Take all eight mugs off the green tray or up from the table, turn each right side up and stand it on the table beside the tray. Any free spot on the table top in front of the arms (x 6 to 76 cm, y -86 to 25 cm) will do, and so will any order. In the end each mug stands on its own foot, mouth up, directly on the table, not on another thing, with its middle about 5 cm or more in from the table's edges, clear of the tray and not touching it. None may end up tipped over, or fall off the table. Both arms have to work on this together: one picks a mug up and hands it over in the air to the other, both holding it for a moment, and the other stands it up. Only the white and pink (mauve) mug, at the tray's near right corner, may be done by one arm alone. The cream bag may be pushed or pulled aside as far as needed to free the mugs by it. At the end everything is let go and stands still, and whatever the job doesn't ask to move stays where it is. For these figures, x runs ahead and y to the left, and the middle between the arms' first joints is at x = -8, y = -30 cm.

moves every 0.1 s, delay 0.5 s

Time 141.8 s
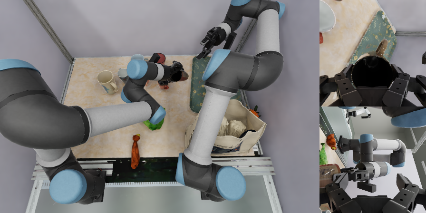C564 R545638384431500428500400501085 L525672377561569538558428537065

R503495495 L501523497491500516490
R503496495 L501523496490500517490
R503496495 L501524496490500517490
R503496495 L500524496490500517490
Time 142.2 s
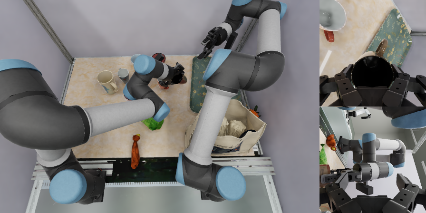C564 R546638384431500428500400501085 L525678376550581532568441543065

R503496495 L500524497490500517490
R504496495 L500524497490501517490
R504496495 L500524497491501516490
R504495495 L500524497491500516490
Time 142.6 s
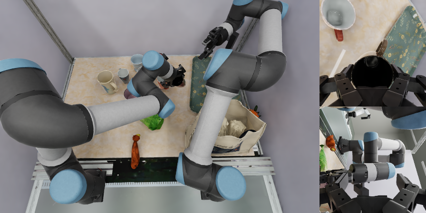C564 R547637383431500428500400501085 L526683375540588525574453547065

R503495495 L500524497491500516490
R503495496 L500523497491500516490
R502496496 L500518497493500513490
R502497497 L500517498493500511490
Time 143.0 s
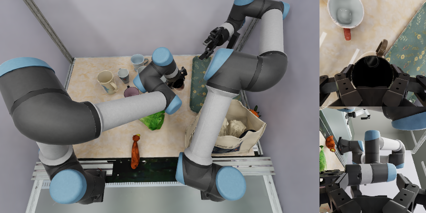C564 R548636382431500428500400501085 L526689375527595517580468551065

R502497497 L500516498494500510490
R502497497 L500516498495500509490
R502497497 L500515498495500508490
R502497497 L500513498496500507490
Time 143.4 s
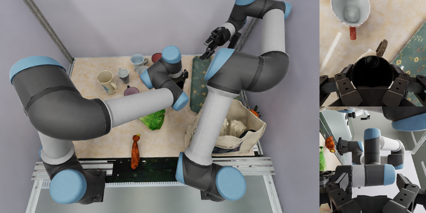C564 R549636381431500428500400501085 L526695374515598510583482553065

R502497497 L500512499497500505490
R502497497 L500511499498500504490
R502497497 L499511500498500503490
R502497497 L499510500
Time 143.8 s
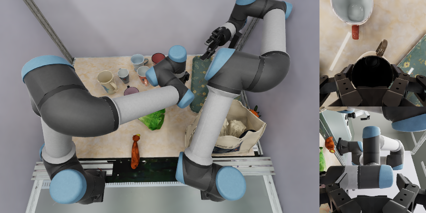C564 R549635381431500428500400501085 L526699373507600505584491553065

R501497497 L499509500
R501497497 L499508500
R501497497 L499508500
R501498498 L500507500
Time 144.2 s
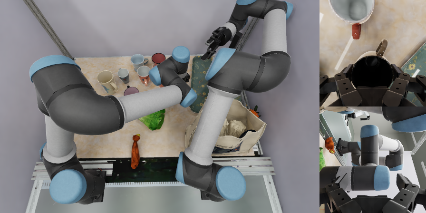C564 R550635380431500428500400501085 L526702373503600502584496553065

R501498498 L500507500499500501490
R501498498 L499506499
R501498498 L499506499
R501498498 L499505499
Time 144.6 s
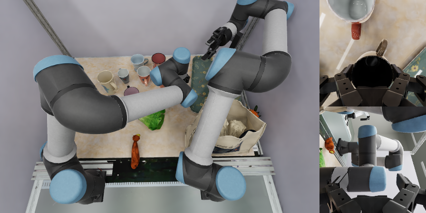C564 R550635380431500428500400501085 L526704373502600501584497553065

R500498499 L499505499
R500499499 L500504500
L500504500
R500500500 L500505499499500501490
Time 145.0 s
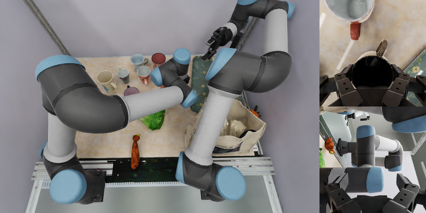C564 R550634380431500428500400501085 L526706373502600501584498553065

R501500500 L499505499
L499504499
R501500500 L500504499
L499505499
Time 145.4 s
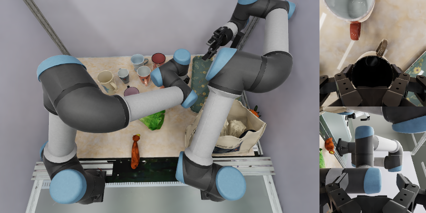C564 R550634379431500428500400500085 L526707373501600501584499553065

R500500499 L499505499
L499505499
L499505499
L499505499
